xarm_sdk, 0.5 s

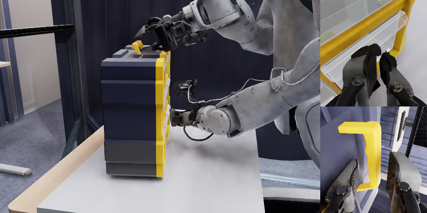R 441 140 337, 90 11 -42, 42 5 91, 33. L 368 9 76, 78 -60 -21, -61 -79 0, 0. Camera 162 1036 429, 23 -93 -29, -97 -24 0
right.set_servo_cartesian([440.7, 140.3, 336.7, 114.8, 0.1, 96.9])
right.set_gripper_position(234)
left.set_servo_cartesian([368.5, 8.9, 75.6, -179.0, -78.2, -38.5])
left.set_gripper_position(0)

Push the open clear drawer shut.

right.set_servo_cartesian([433.5, 139.0, 337.8, 114.3, -0.5, 98.1])
right.set_gripper_position(229)
left.set_servo_cartesian([362.8, 10.1, 75.9, -178.5, -78.2, -38.5])
